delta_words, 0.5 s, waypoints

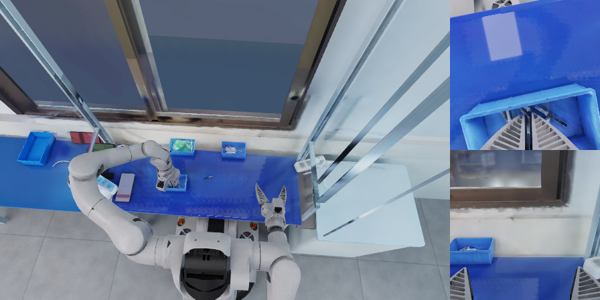R 234 1219 438, 3 39 92, 100 2 -4, 119. L -258 1370 504, 0 100 0, -97 0 24, 4. Camera 1415, 1 89 46, 100 -1 0

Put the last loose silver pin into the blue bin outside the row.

L right 1 down 6 away 1 ccw 1 open 15
